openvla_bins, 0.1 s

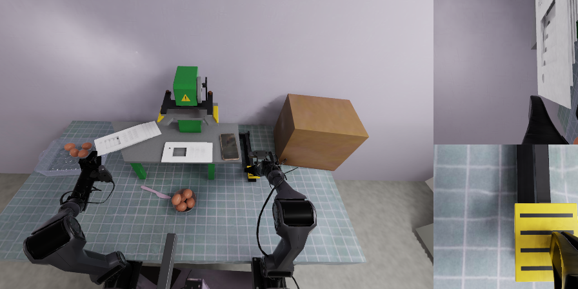R 199 135 938, -4 19 98, 100 1 4, 0. L -537 52 814, -7 -78 62, -5 62 78, 33. Camera 893, 3 -63 -78

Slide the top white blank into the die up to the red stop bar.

128 128 128 128 128 128 0 128 128 129 128 128 128 86
